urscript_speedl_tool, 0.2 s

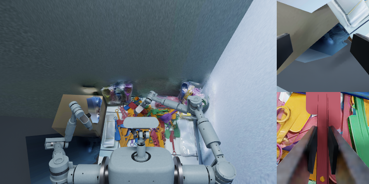R -21 1385 664, -25 94 24, 68 -1 73, 15. L -403 1193 453, -1 100 -2, 71 0 -71, 88. Camera 1433, -1 85 52, 100 1 0

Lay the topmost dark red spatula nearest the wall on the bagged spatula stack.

speedl(in_tool([-0.040, 0.004, -0.082, -0.03, 0.11, 0.09]), a=5) # right
rq_move(255) # right
speedl(in_tool([0.000, 0.000, 0.000, 0.00, 0.00, 0.00]), a=5) # left
rq_move(1) # left
